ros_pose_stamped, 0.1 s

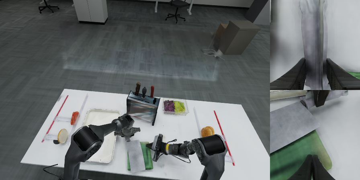R 241 -70 36, 25 79 -56, 95 -30 1, 0. L 294 68 44, 5 0 -100, 26 -97 1, 27. Camera -57 24 897, 66 2 -75, 6 -100 3
right_pose: {position: {x: 0.2409, y: -0.0697, z: 0.0358}, orientation: {x: -0.711, y: -0.526, z: -0.380, w: 0.271}}
right_gripper: {position: 0.0000}
left_pose: {position: {x: 0.2936, y: 0.0683, z: 0.0440}, orientation: {x: 0.991, y: 0.129, z: 0.023, w: 0.003}}
left_gripper: {position: 0.0270}

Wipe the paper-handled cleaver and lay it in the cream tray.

right_pose: {position: {x: 0.2371, y: -0.0726, z: 0.0299}, orientation: {x: -0.716, y: -0.531, z: -0.366, w: 0.268}}
left_pose: {position: {x: 0.2976, y: 0.0663, z: 0.0350}, orientation: {x: 0.992, y: 0.124, z: 0.034, w: 0.006}}
left_gripper: {position: 0.0000}
